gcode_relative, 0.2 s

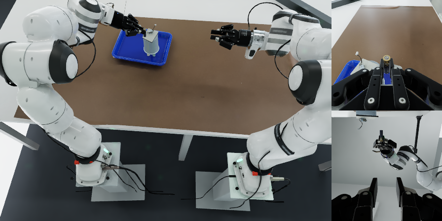R 495 -154 309, 9 100 0, -100 9 -1, 30. L 548 185 256, 8 -86 -51, -100 -9 -1, 14. Camera -293 27 1073, 44 2 -90, 6 -100 1

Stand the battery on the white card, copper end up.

T2 G91 G1 X7.0 Y-10.7 Z-11.0 A-0.4 B0.2 C0.3 S0.0
